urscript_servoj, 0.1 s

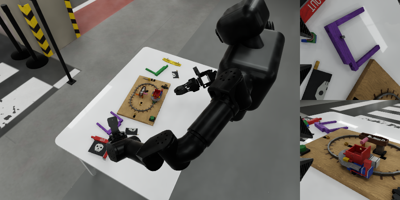R joints 30 -43 29 -128 -101 -8 -15, 308 -65 143, 72 51 -48, -34 -34 -87, 29. L joints -58 73 -94 -80 59 6 -25, 478 380 104, 46 -45 -77, -68 -73 2, 37. Camera 49 745 1082, 31 -55 -78, -87 -50 0
servoj([0.5303, -0.7484, 0.5130, -2.2319, -1.7697, -0.1435, -0.2622]) # right
rq_move(180) # right
servoj([-1.0102, 1.2785, -1.6366, -1.3964, 1.0355, 0.1117, -0.4335]) # left
rq_move(161) # left

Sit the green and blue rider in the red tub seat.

rq_move(179) # right
servoj([-0.9854, 1.2519, -1.6355, -1.2880, 1.0152, 0.0172, -0.5014]) # left
rq_move(162) # left
